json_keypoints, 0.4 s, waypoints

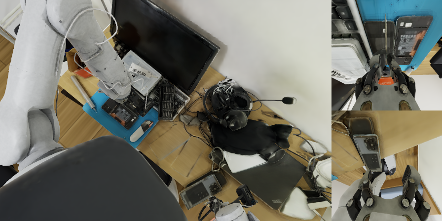R 229 -268 92, 0 0 -100, -23 -97 0, 88. L 244 291 42, 0 0 -100, -99 -16 0, 3. Camera 203 -11 1010, 14 16 -98, 75 -66 0
{"right": {"points": [229.2, -267.6, 211.6, 241.4, -215.6, 91.4, 216.7, -320.4, 91.8]}, "left": {"points": [244.8, 290.7, 161.6, 233.2, 289.1, 41.6, 255.7, 292.7, 41.5]}}

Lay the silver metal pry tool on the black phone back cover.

{"right": {"points": [229.4, -267.7, 211.6, 241.6, -215.4, 91.4, 216.8, -320.7, 91.8]}, "left": {"points": [247.0, 303.0, 148.3, 236.5, 301.9, 28.3, 256.3, 305.0, 28.3]}}
